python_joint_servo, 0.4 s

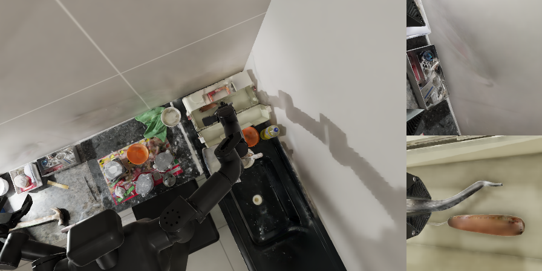R joints -64 -66 113 -56 -5 -2 17, 432 -629 36, 38 -20 -90, 92 3 38, 17. L joints 4 7 48 -130 -31 48 -90, 375 452 292, 77 -27 -58, -34 -94 -1, 103. Camera 134 -370 1490, 13 -5 -99, -39 -92 0
right.servo_j([-1.123, -1.145, 1.972, -0.974, -0.085, -0.036, 0.296])
right.gripper.move(0.017)
left.servo_j([0.063, 0.128, 0.829, -2.264, -0.550, 0.833, -1.569])
left.gripper.move(0.103)

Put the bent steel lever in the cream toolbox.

right.servo_j([-1.058, -1.031, 1.961, -0.746, -0.129, -0.150, 0.272])
right.gripper.move(0.000)
